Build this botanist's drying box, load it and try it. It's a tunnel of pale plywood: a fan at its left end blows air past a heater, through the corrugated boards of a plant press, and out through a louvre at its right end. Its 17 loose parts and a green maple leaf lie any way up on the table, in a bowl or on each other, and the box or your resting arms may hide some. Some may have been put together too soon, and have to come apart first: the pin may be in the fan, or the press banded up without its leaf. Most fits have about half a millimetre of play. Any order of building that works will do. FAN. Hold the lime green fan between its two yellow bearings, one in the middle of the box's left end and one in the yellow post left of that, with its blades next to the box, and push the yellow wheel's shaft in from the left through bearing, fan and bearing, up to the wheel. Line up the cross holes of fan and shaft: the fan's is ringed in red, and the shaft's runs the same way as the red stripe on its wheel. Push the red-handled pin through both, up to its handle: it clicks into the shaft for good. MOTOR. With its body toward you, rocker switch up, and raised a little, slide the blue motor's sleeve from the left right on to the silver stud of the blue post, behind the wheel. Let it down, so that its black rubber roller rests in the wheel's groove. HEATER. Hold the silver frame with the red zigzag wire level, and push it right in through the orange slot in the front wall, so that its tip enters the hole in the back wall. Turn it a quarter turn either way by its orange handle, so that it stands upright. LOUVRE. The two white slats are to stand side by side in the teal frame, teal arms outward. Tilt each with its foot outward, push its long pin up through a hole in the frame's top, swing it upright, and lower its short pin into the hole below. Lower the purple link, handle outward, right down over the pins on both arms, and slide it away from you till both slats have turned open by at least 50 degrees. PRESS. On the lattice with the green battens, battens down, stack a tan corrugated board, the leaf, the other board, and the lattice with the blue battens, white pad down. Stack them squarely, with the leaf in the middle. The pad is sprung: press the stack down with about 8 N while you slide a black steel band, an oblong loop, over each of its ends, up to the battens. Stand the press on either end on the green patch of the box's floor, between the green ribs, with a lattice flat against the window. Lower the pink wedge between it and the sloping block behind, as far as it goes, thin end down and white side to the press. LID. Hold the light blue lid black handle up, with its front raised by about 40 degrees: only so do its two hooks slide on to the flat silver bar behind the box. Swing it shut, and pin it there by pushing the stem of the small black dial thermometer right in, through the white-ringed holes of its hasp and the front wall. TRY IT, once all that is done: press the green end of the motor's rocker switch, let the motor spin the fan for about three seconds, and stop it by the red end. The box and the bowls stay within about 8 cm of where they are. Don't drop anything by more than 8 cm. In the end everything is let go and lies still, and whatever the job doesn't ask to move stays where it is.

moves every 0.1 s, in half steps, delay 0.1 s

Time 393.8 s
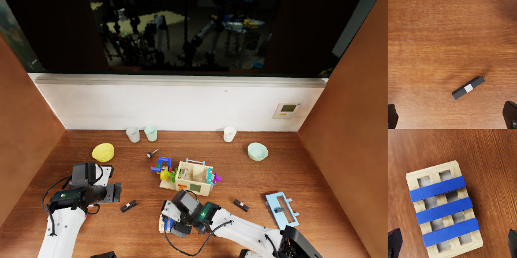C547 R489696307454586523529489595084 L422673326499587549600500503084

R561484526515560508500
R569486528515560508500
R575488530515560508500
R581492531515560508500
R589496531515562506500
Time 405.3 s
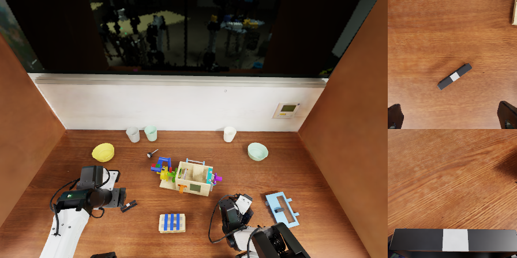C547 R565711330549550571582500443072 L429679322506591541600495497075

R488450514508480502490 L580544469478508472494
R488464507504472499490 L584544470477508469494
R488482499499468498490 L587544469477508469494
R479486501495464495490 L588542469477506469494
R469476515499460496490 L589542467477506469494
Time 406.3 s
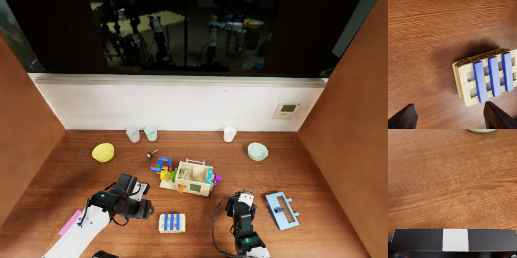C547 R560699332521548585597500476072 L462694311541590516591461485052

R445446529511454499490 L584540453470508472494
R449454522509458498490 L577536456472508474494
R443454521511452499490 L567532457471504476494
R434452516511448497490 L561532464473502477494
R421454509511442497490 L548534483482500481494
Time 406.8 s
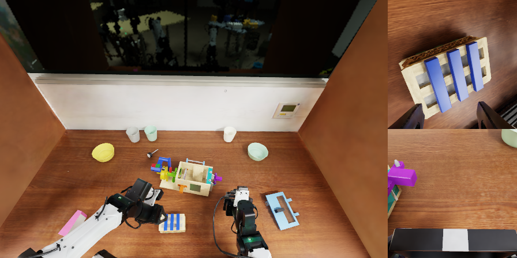C547 R553696334502547588600499498072 L475699307554584505583447483042

R414454505511438497490 L535538499491500485494
R410456498513436499490 L519528497492500492494
R405456492513436499490 L510518486490502498494
R402470481510436501490 L504510483490502498494
R400480472506436500490 L506508485492502498494
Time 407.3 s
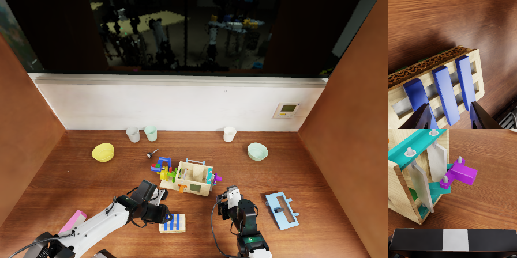C547 R540695332473548584595498532072 L480704309559580504580442484031

R406496464504438499490 L504508485492502498494
R412508457500440500490 L504508485492502498494
R435508465500454500490 L503508486492500498494
R439514457500454500490 L502506490494500499494
R435520448502450500490 L501502494496500499494
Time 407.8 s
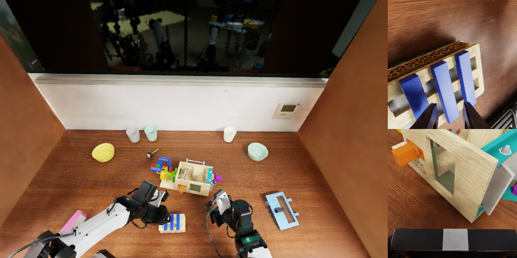C547 R525697325447549569578497562072 L481705307560580501579441486019

R429524438500442500490 L502500499500500500494
R430520437501440502490 L500500500500500500494
R431508447507438504490 L500500502500500500495
R431502454509438504490 L500500502500500500495
R432498466511438505490 L500500502500500500495
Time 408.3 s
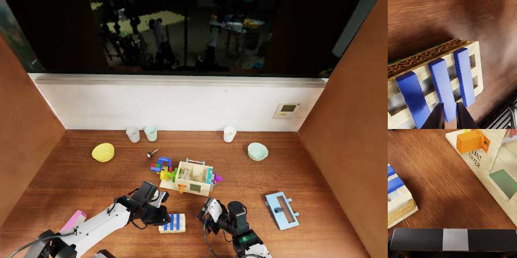C547 R514703315429551548554497584072 L481705307560580500579440486007

R430488482515438506490 L500500502502500500495
R440490493515438508490
R448494501516440508490
R458506495515440508490
R466508495516440510490
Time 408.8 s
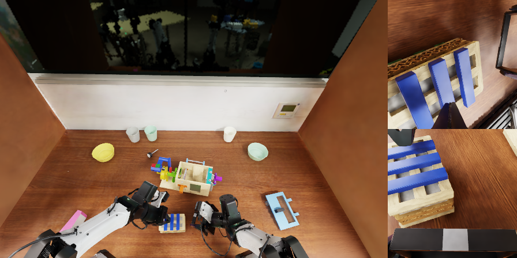C547 R506709312418553522526500597072 L481705307560580500579440486000

R475496500515456512490
R481492495515466512490
R486492490512474511490
R490498489506478510490
R491498494506482510490
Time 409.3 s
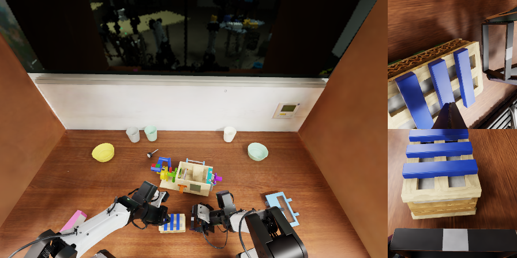C547 R504714309415553503504500600072 L481705307560580500579440486000

R492494498506484510490
R491490504506488510490
R488490507506492510490
R486494507504494507490
R486498505500494506490
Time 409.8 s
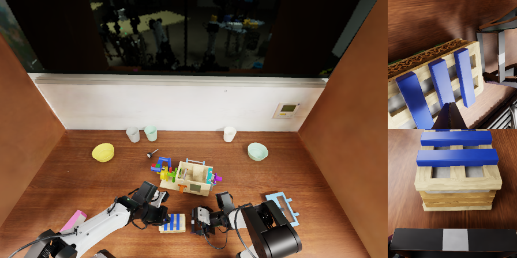C547 R504717307415553498498500600072 L481705307560580501579440486000

R486498505501496504490
R486492507503496505490
R488492505503496505490
R488492505501496504490
R490492506
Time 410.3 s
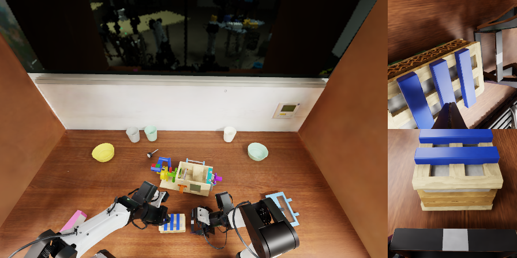C547 R504717307415553498498500600072 L481705307560580501579441486000

R488492505501496504490
R490492506
R493492502
R495492503
R496494499
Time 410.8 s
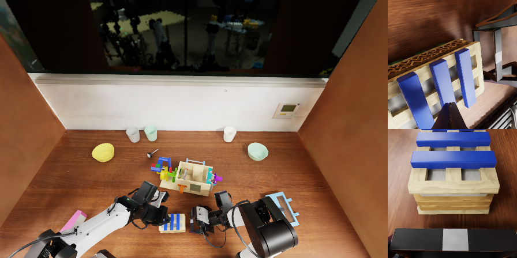C547 R503717308415553497496500600072 L481705307560580501579441486000

R498496500
hold
hold
hold
R495496505504500499490 L499510498
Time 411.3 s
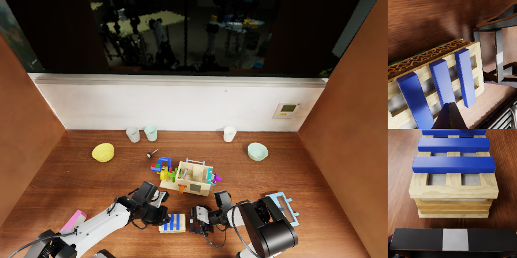C547 R502716308414552497496500600072 L481705307560580501579441486000

R490490508506500500490 L497520495498498501500
R486492507505500497490 L496528493
R485496509504502493490 L495532495497498503500
R485500509504504491490 L494534492493498504500
R489502510504504491490 L491534487490496506500
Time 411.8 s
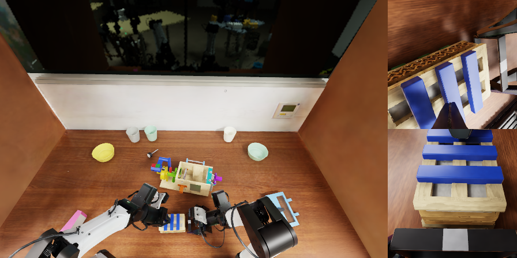C547 R500716306415553494493500600072 L481708307560580502579441485000

R493502511502506490490 L493526488490498506500
R495502511502506492490 L493524488490498506500
R498500510504506493490 L490528483488498507500
R498500508504504493490 L488532481488498507500
R500500508503504495490 L488530481488498507500
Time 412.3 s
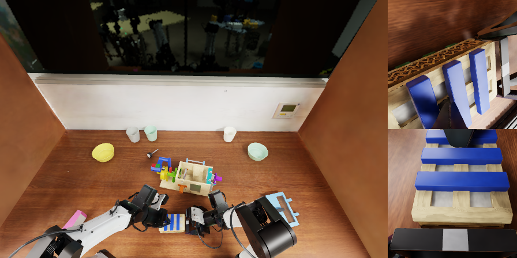C547 R498717306417555494494502600072 L481710307560580502579441486000

R499498510505504495490 L487530478485498509500
R502498509505504497490 L488532476485498509500
R502498509505504497490 L487532478485498509500
R502498509505504497490 L488532476485498509500
R502498509505504497490 L488532476485498509500
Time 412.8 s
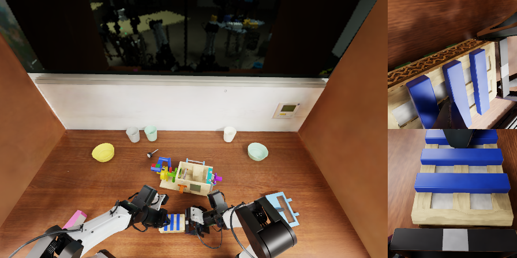C547 R498717306418556494494502600072 L481710307561580502579440486000

R500498506 L487532478485498509500
R501500504 L485532478485500509500
L485532478487500509500
L487532478487500509500
L485532478485500509500
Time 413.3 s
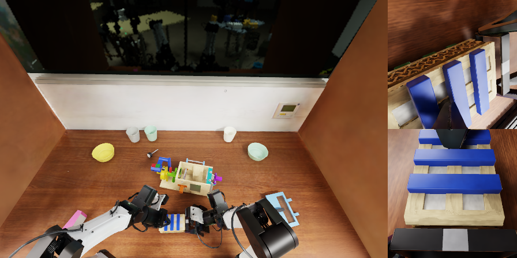C547 R498717307418557497496500600072 L481710307561579502579440486000

L485532478485498509500
R497502497 L485532478487500509500
R495506495498500500490 L485532478487500509500
R491506494 L485532478487500509500
R490506491 L485532478487500509500
R491506494 L485532478487498509500
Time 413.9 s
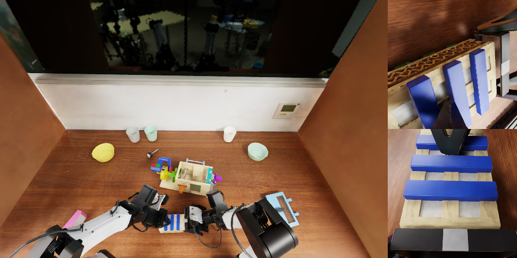C547 R497716308418557497496498600072 L481710307561579502579440486000

R489504495 L485532478487500509500
R492502498 L485532478487500509500
R494502499 L485532478487500511500
L485532478485498511500
L485532478487498509500
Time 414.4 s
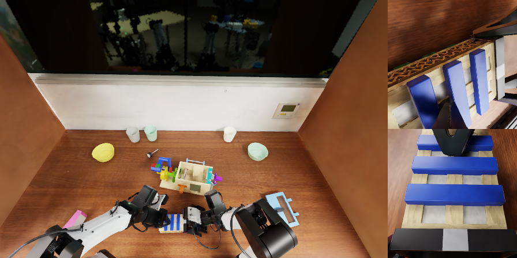C547 R496717307419558497496499600072 L481710307561579502579440486000

L485532478487500509500
L486532476487500511500
L485532478487500511500
L485532478487500509500
L485530478487500509500
L485532478485500511500
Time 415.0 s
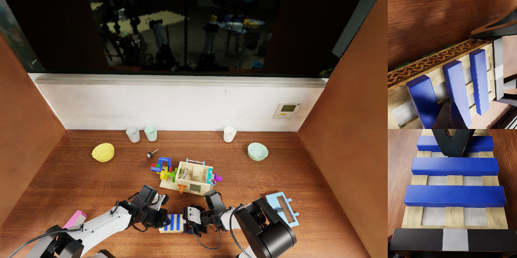C547 R495717307418558497496500600072 L481710307561579502579440486000

R496500501 L485532478487500511500
R493500502 L485530478487500509500
R489498501 L485532478487498509500
R485498502 L485532478487500511500
R483498502 L485532478485500511500
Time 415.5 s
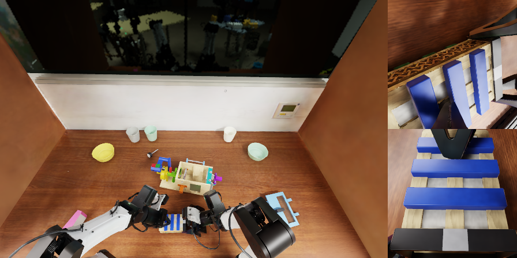C547 R495717307418557497496500600072 L481710307561579502579440486000

R482498499 L485532478487500509500
R482498499 L485532478487500509500
R484498500 L485532478487500511500
R488496499 L485532478487500511500
R488496499 L485532478487500511500
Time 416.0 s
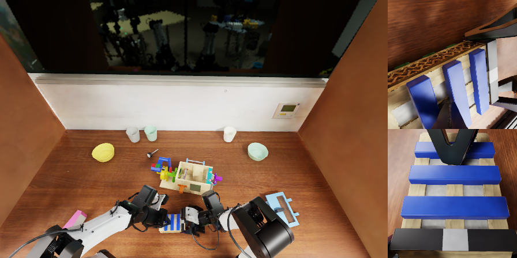C547 R493717307418558497496499600072 L481710307561579502579440486000

R490496499 L485532478487500509500
R490496499 L485530478487500509500
R490496499 L485532478487500511500
R490496499 L485532478487500511500
R490496499 L485532478487500511500
R490496499 L485532478487500509500
R485492500499498504490 L485530478487500509500
R481488501500496506490 L485532478487500511500
R482488499500496506490 L485532478487500511500
R484488500501496504490 L485530478487500509500
R485488500 L485532478487500509500
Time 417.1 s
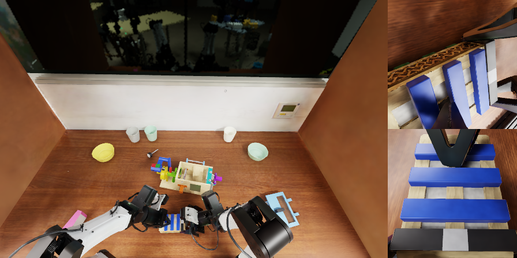C547 R493717307418557497496499600072 L481710307561579502579440486000

R485488500 L485532478487500511500
R485488500 L485532478487500511500
R487488501 L485532478487500511500
R487488501 L485532478487500509500
R487488501 L485530478487500509500
R487488501 L485532478487500511500
R487488501 L485532478487500511500
R491492502 L485532478487500511500
R496496501500500502490 L485532478487500509500
R500498500 L485532478487500509500
R500498500500500500523 L485532478487500511500
R500498500500500500523 L485532478487500511500
R500498500500500500514 L485532478487500511500
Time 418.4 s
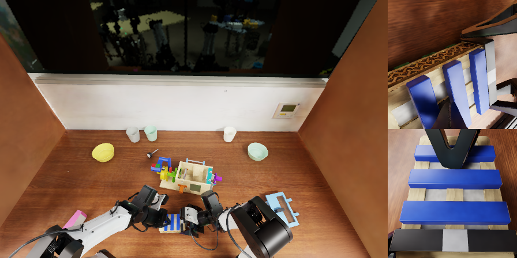C547 R492717307418557497496500600093 L481710307561579502579440486000

L485532478487500509500
L485532478487500509500
L485532478487500511500
L485532478487500511500
L485532478487500511500
L485532478487500509500
L485530478487500509500
L485532478487500511500
L485532478487500511500
L485532478487500511500
L485530478487500509500
R500500502502500500467 L485532478487500509500
R500500502502500500467 L485532478487500511500
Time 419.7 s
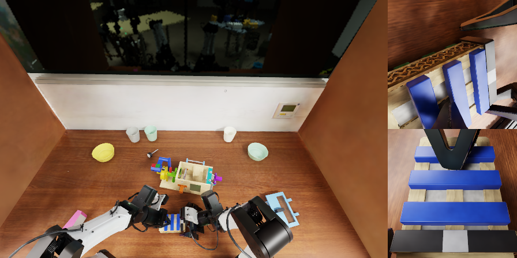C547 R492717307418557497496500600077 L481710307561579502579440486000

R500500500502500500484 L485532478487500511500
R500500500502500500489 L485532478487500511500
R500500500500500500489 L485530478487500509500
R500500500500500500489 L485530478487500509500
L485532478487500511500
L485532478487500511500
L485532478487500511500
L485530478487500509500
L485530478487500509500
L485532478487500511500
L485532478487500511500
L485532478487500511500
R494496500502498500490 L485532478487500509500
R487492503 L485532478487500509500
R487492503 L485532478487500511500
R487492503501498502490 L485532478487500511500
